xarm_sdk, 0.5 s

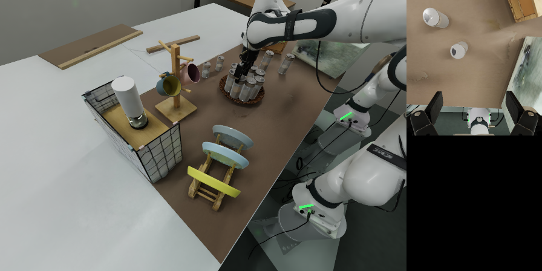R 508 -345 372, -2 3 -100, 4 -100 -3, 88. L 592 229 134, 0 0 -100, 7 -100 0, 87. Camera 298 928 619, 32 -49 -81, -74 -66 11
right.set_servo_cartesian([507.5, -344.8, 371.8, -178.4, 0.8, 2.2])
right.set_gripper_position(850)
left.set_servo_cartesian([591.9, 228.6, 134.1, -179.8, -0.1, 3.8])
left.set_gripper_position(849)

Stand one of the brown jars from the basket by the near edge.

left.set_servo_cartesian([596.3, 229.6, 123.1, -179.8, 0.0, 4.1])
left.set_gripper_position(462)
